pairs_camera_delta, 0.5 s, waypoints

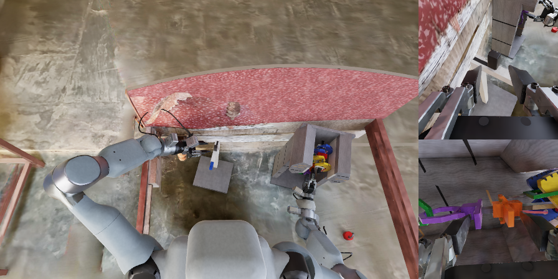R 534 165 1295, 23 -91 34, -1 -35 -94, 69. L -9 38 1164, 79 3 61, 27 88 -39, 38. Camera 1549, 0 -40 -91

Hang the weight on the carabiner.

R: position x=-15 y=+117 z=-34 rotation rx=-3.4 ry=+1.7 rz=-0.7 grip=+1 | L: position x=+0 y=+0 z=+0 grip=-1
